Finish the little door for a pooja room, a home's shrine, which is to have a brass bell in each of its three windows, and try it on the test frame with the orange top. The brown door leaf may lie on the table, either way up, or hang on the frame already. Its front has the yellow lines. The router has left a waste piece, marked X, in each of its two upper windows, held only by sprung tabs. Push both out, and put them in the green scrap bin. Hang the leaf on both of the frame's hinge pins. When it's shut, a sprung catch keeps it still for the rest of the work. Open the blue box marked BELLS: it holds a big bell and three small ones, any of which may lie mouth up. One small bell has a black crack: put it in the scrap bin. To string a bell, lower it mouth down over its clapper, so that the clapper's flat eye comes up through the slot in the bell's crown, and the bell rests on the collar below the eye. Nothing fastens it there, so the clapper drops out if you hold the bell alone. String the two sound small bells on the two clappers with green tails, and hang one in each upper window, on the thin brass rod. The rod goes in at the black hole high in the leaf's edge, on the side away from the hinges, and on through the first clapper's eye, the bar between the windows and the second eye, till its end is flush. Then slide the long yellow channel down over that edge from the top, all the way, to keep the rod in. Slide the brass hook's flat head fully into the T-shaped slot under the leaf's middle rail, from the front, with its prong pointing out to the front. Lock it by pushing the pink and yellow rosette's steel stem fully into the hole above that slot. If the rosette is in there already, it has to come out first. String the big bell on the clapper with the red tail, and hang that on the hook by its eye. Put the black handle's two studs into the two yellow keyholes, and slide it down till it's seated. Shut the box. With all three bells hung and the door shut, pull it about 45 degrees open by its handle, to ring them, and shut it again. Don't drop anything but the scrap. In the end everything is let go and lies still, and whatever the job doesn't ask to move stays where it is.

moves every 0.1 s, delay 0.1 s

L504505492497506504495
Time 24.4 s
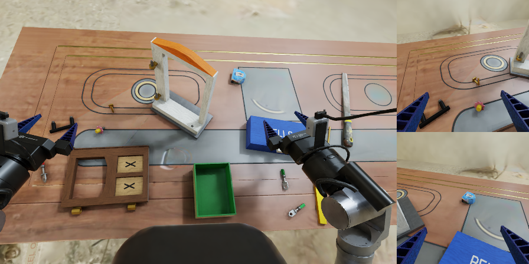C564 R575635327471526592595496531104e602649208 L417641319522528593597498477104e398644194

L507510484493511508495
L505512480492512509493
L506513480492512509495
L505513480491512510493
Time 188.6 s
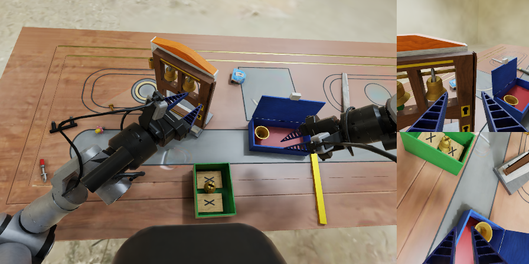C564 R582649307438579501457465583022e620584239 L510622329570500572572500430049e413647244

R521513492509490488500
R522513492509490488506
R522512492508490488506
R522513491508490487506
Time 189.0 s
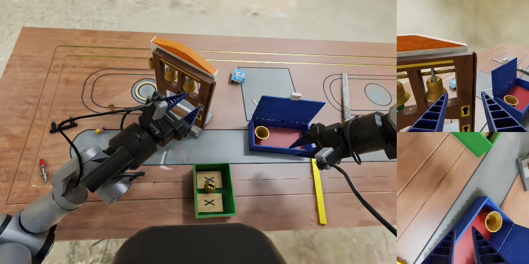C564 R590654304451587504441463572026e621580234 L510622329570500572572500430049e413647244

R522513491509489487500
R522514490509489488500
R523516489508490488500
R523516488507490487500
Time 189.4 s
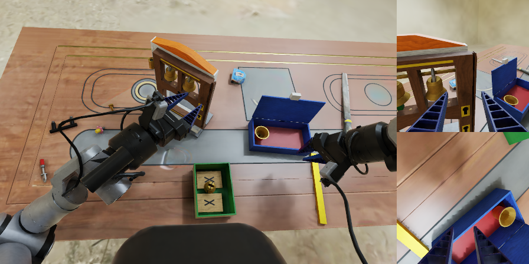C564 R600659301468594511422467553030e621575226 L510622329570500572572500430049e413647244

R523515488507490487500
R522515489508490488506
R523516488508490488506
R523516487507490488506
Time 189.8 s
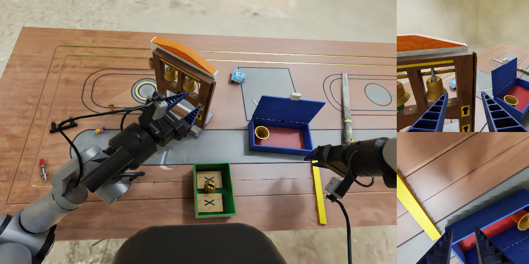C564 R609664298484597520410477536035e620570220 L510622329570500572572500430049e413647244

R522515488507490488500
R513510492504495493500
R511509491503496494500
R515509493505494492500
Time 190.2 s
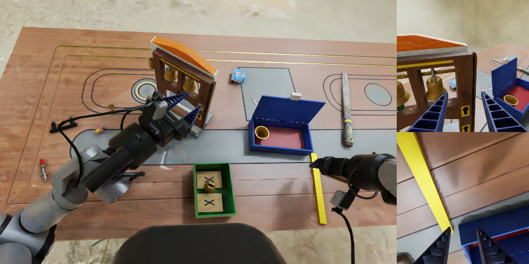C564 R615667296494596527404487525038e619566215 L510622329570500572572500430049e413647244

R515511490504494493500
R508507493502497496500
R508506494502498497500
R508506495503497496500
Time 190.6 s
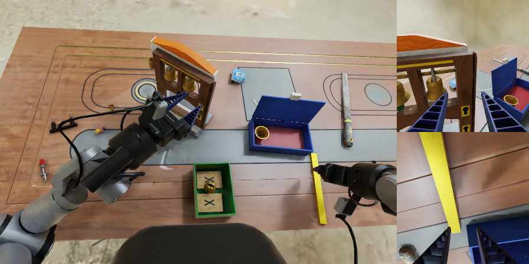C564 R619669294499594533402493517038e618564213 L510622329570500572572500430049e413647244

R509507493502498496500
R507506494501498497500
R508505495501498497500
R508505495502497497500
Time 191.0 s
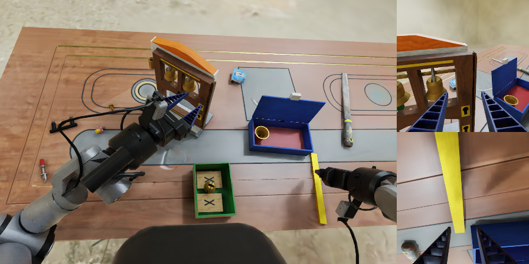C564 R622671293502593535401497514038e618563213 L510622329570500572572500430049e413647244

R507505495502498497500
R504504495
R501503496
R502502497
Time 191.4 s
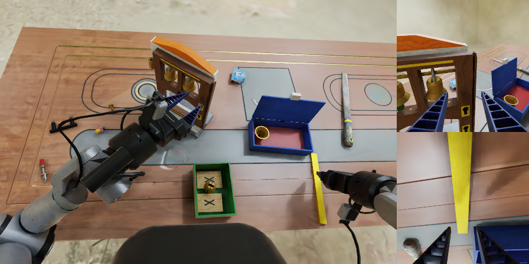C564 R623672292504592538401500511038e617563212 L510622329570500572572500430049e413647244

R502502498
R502502498
R502501498
R502501498
R502502498
R502502498
R502501498
R502501498
R502501498
R502501498
R502509498
R502515499
R502516498
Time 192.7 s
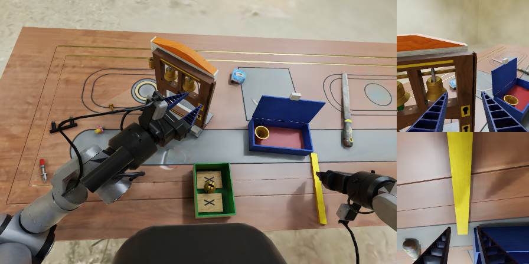C564 R623674292504592538401500511038e618563213 L510622329570500572572500430049e413647244

R503513498
R503510498
R503509498
R503508499
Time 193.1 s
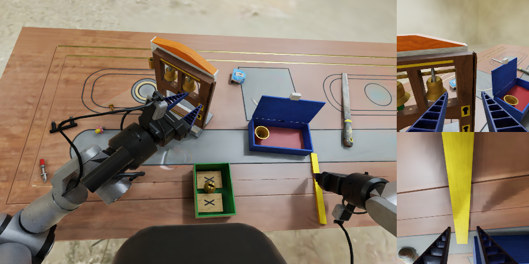C564 R623678293504592538401500511038e619566216 L510622329570500572572500430049e413647244

R502509499
R503509499
R503508498
R503505498500501500462
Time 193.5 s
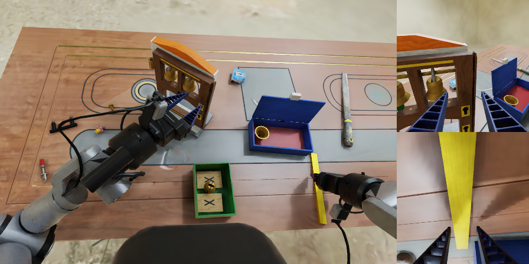C564 R623681293504592538401500511038e620568217 L510622329570500572572500430049e413647244

R502503498500501500462
R502502497500501500477
R502502497499500500479
R501502497499500500479
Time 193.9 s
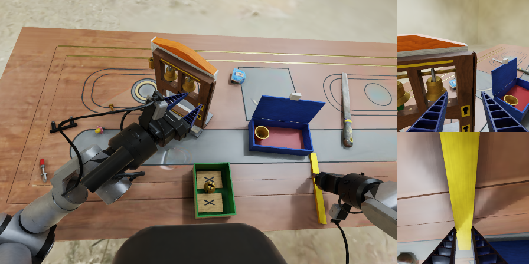C564 R623681293504592538401500511022e620568217 L510622329570500572572500430049e413647244

R502502497499501500479
R501502497
R501502498
R501502498
R501502498
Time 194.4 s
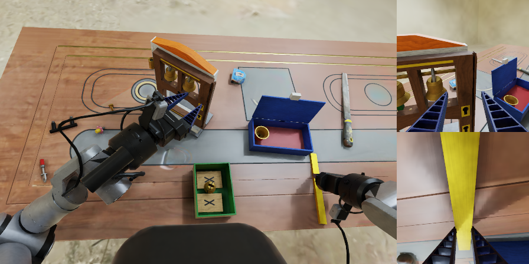C564 R624681293504592538401500511022e619567217 L510622329570500572572500430049e413647244

R501502498
R501502498
R501502498
R501502498
R501502498
R501502498
R501502498
R501502498
R501502498
R502486494
R503469491
R500460496500502501490
R495462499500503504490
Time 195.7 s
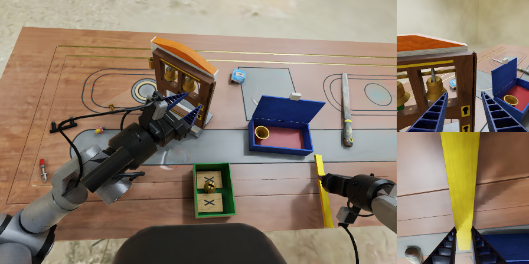C564 R624672290504593536401499513022e617563212 L510622329570500572572500430049e413647244

R488468503498506508490
R484472507496510510490
R480472511496512511490
R478473511495512512490
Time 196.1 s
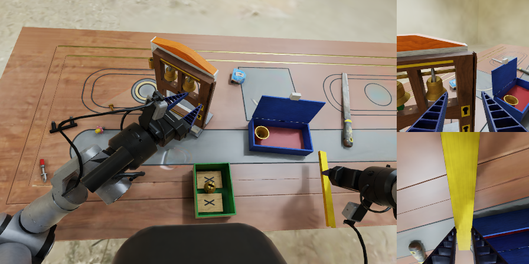C564 R617660290495595530405486527022e615560209 L510622329570500572572500430049e413647244

R476474512495512513490
R476474514496512513490
R475473514495512512490
R475473514495512512490
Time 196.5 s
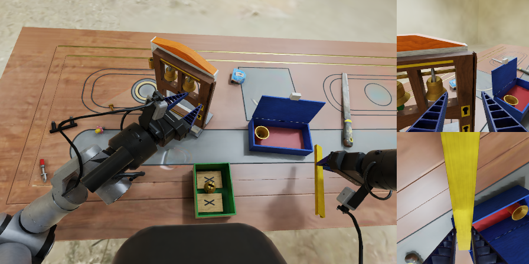C564 R606651294481596522416472546022e616561212 L510622329570500572572500430049e413647244

R473473515496512513490
R473474515495512513490
R473474516495512513490
R473474516495512513490
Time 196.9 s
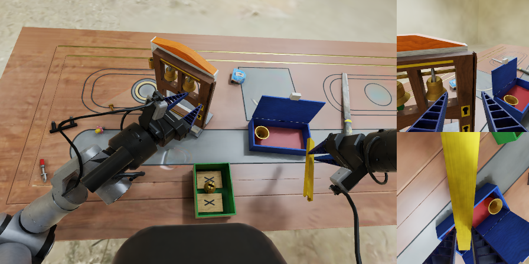C564 R596642298468593519430463561022e618564216 L510622329570500572572500430049e413647244

R472474515495512512490
R471473516495512513490e502509514
R471473516496512513490
R472475515495513513490
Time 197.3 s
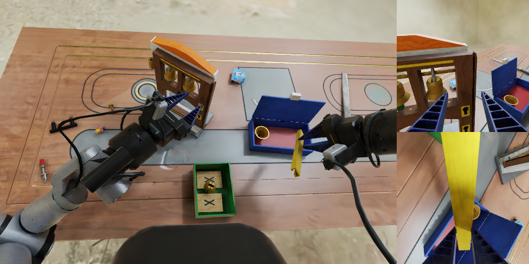C564 R583632304454587518450458576022e619569223 L510622329570500572572500430049e413647244

R471474515495512513490
R470473516495512513490
R471473516495512513490
R470473516495512513490
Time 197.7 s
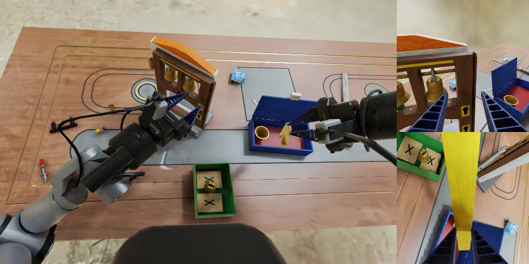C564 R569621310440577520477459588022e620575230 L510622329570500572572500430049e413647244

R470473516496512513490
R470473516496512513490
R470473515495512513490
R469473515495512513490
